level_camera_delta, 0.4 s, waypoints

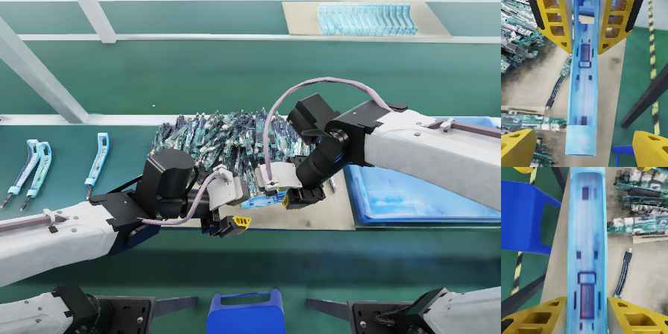R 75 464 185, -39 92 -9, -20 1 98, 24. L -21 464 165, 82 54 17, 21 -1 -98, 66. Camera 559, 0 87 49, 100 1 0

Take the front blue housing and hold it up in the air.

R499498499500500500489 L500498500501500499501
